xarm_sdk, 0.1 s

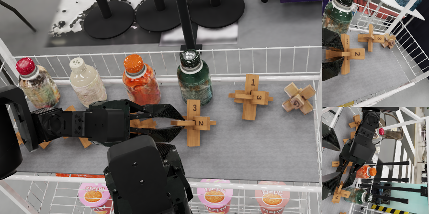R 441 -23 205, 80 41 -44, 44 -90 -4, 41. L 586 -40 67, 40 -71 -58, -82 1 -57, 8. Camera 151 -202 733, 56 24 -79, 14 -97 -19
right.set_servo_cartesian([440.9, -22.7, 204.8, -174.5, -63.7, 21.0])
right.set_gripper_position(373)
left.set_servo_cartesian([585.8, -40.5, 67.3, -135.4, -35.3, -120.5])
left.set_gripper_position(71)

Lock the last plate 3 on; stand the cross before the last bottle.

right.set_servo_cartesian([438.7, -21.7, 205.8, -174.5, -63.7, 21.1])
right.set_gripper_position(376)
left.set_servo_cartesian([586.8, -39.4, 67.1, -135.3, -35.2, -120.1])
left.set_gripper_position(256)
